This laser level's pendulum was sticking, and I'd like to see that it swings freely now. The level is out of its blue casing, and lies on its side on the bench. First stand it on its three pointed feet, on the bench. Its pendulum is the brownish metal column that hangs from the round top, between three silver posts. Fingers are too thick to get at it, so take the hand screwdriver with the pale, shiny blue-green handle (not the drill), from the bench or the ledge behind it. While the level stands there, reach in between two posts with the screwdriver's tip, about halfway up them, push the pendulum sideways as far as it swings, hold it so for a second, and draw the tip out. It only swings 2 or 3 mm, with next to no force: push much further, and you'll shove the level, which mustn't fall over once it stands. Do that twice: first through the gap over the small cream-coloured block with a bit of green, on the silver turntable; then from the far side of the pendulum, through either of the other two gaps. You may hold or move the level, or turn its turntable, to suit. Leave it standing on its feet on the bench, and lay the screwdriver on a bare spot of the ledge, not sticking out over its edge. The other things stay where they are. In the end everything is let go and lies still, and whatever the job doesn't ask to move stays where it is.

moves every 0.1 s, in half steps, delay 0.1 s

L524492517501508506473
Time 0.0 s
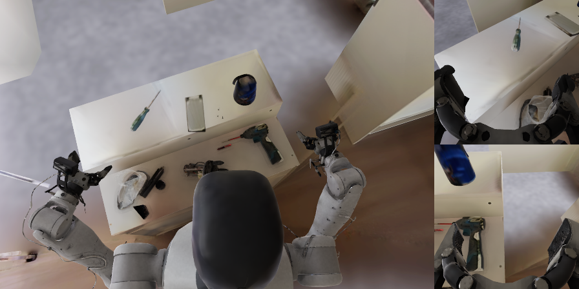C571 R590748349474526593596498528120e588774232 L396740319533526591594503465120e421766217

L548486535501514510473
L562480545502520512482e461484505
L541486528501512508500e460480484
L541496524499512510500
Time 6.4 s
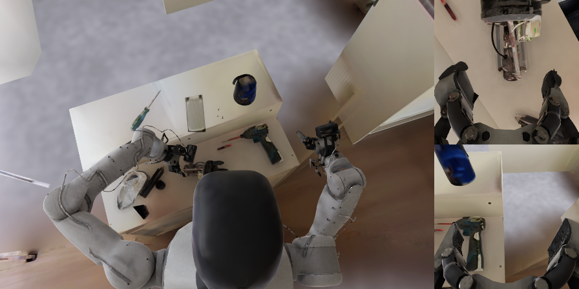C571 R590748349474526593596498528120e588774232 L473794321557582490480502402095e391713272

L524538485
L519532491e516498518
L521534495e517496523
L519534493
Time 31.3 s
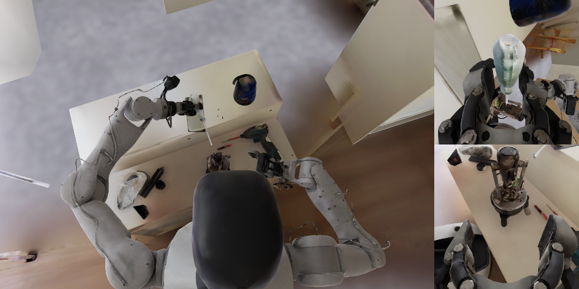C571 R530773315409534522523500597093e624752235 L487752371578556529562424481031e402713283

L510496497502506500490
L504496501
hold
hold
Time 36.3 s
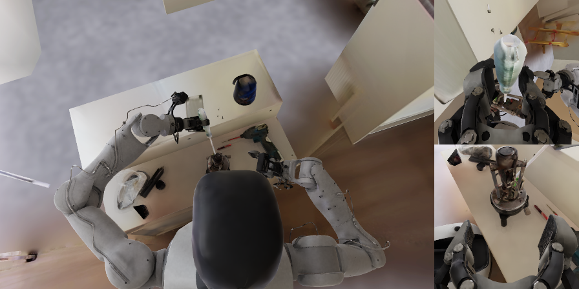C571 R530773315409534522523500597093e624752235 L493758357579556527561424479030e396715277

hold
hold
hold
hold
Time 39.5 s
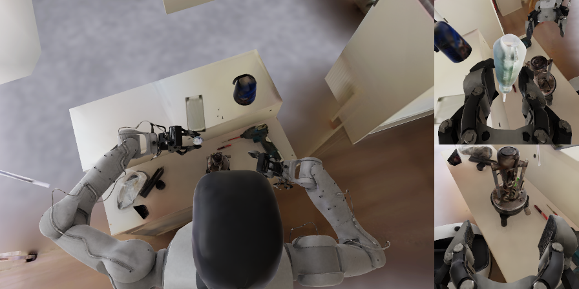C571 R530773315409534522523500597093e624752235 L487748331597522513505533406030e385720257

L478510440535516499490
L478510438535516499490
L479514436535516499490
L479516434535516499490
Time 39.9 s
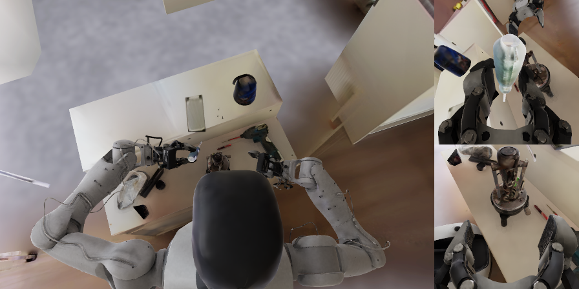C571 R530773315409534522523500597093e624752235 L482750319598519506494557418030e382718250

L488512458518508501490
L490514456516508500490
L488516444526512500490
L488518454518510501490
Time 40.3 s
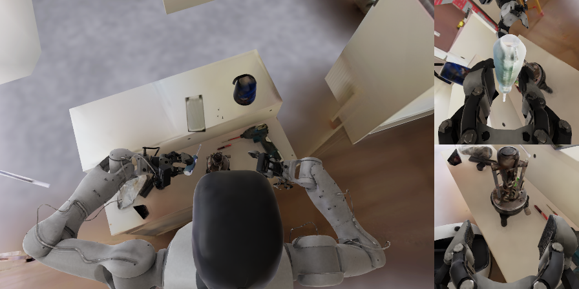C571 R530773315409534522523500597093e624752235 L480753309598518502488571430030e379715244

L491518450518510501490
L491520438528512502490
L493518447520510501490
L497518447518508501490
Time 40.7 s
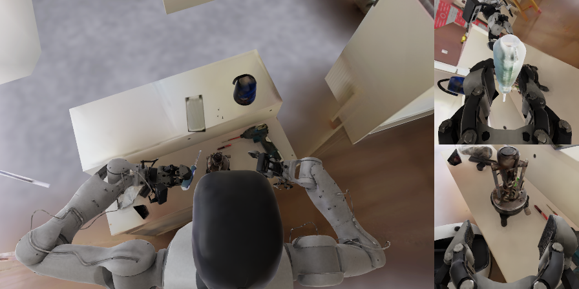C571 R530773315409534522523500597093e624752235 L478756299598519498483581443030e378711239

L499522437524510501490
L500520441520510501490
L508518443520510501490
L515520439522508501490
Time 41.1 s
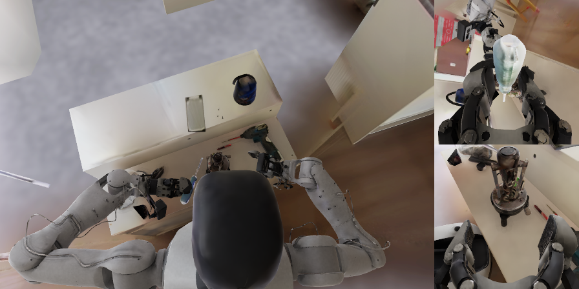C571 R530773315409534522523500597093e624752235 L479760288598520495479589459030e377707235

L516518442518508503490
L510512461512506502490
L515510478510504501490
L522514485510502501490
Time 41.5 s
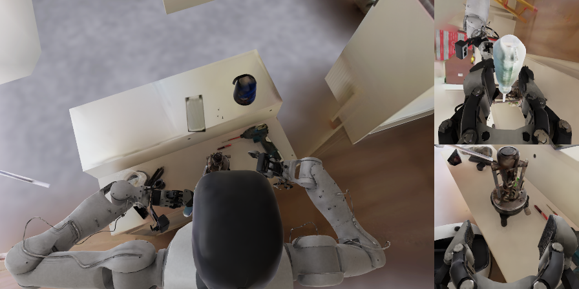C571 R530773315409534522523500597093e624752235 L481763280597523493476593470030e376706233

L526512486510504499490
L520510489508504499490
L515508492506502499490
L513508494504502501490
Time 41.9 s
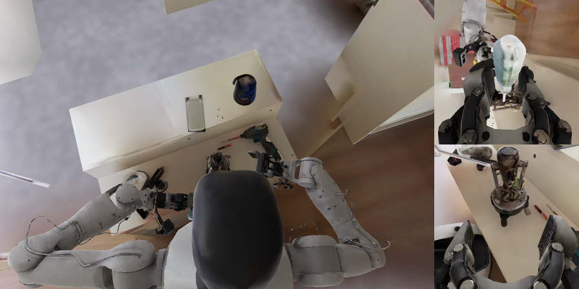C571 R530773315409534522523500597093e624752235 L485765279597523493476594476030e377708234

L513506494504502501490
L513506494504502501490
L511506493504502501490
L511506493504502501490
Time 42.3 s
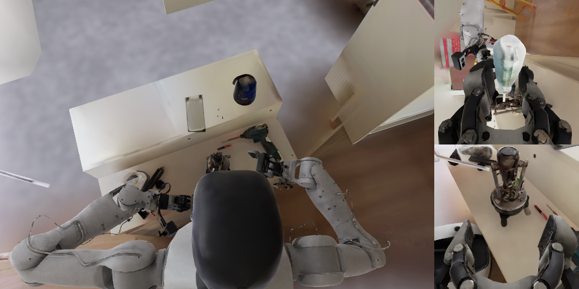C571 R530773315409534522523500597093e624752235 L488766277597524492475595480030e377709235

L506502497
hold
hold
hold
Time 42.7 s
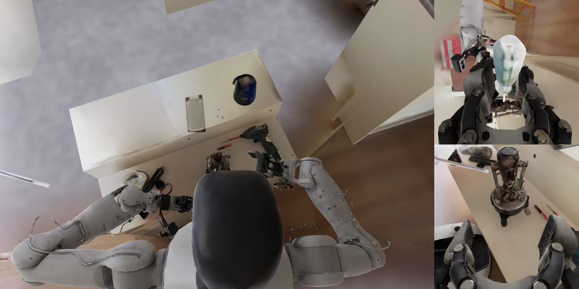C571 R530773315409534522523500597093e624752235 L488767277597524492475595481030e377711235

L500512512
L501520520
L499524524
L497516518
L500510516
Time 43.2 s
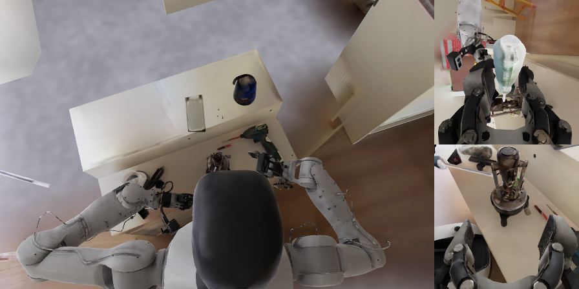C571 R530773315409534522523500597093e624752235 L489770280597524492475595481030e378713237

L502506514
L504504515
L502502512
L502502512
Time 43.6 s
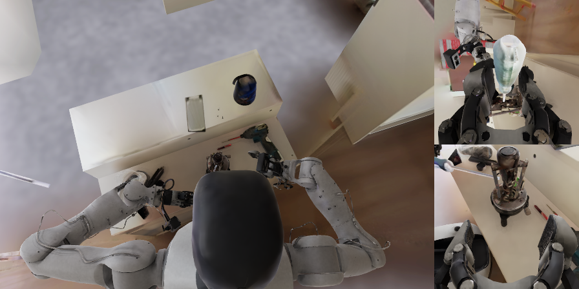C571 R530773315409534522523500597093e624752235 L489771282597524492475595481030e378716239

L502502514
L502502514
L500502514
L501500510
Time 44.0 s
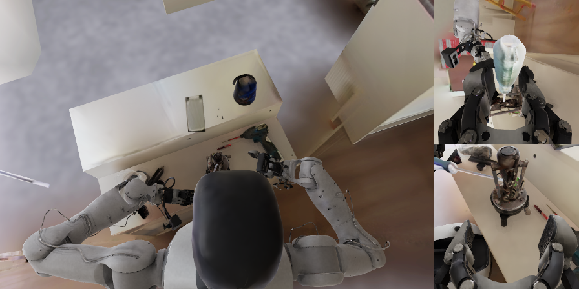C571 R530773315409534522523500597093e624752235 L490772284597524491475595480030e379717240

L499498508
L499498506
L499498506
L499498506
L499498506
L499498506
L499498504
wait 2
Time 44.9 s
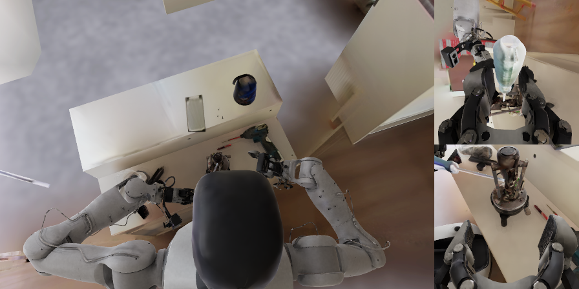C571 R530773315409534522523500597093e624752235 L490772285597524492475595481030e379717240

hold
hold
L499500504
hold
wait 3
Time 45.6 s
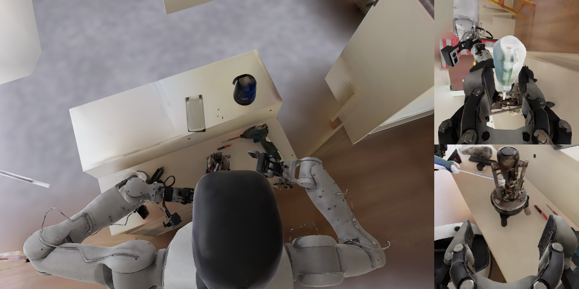C571 R530773315409534522523500597093e624752235 L490772285597524492475595481030e379718240

hold
L502500502
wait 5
L502500502
hold
hold
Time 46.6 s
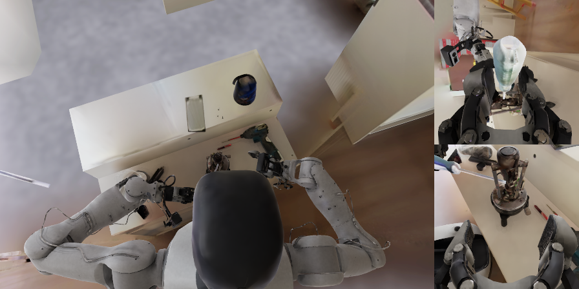C571 R530773315409534522523500597093e624752235 L490772286597524492475595481030e379718241

hold
hold
L500500502
L501500504
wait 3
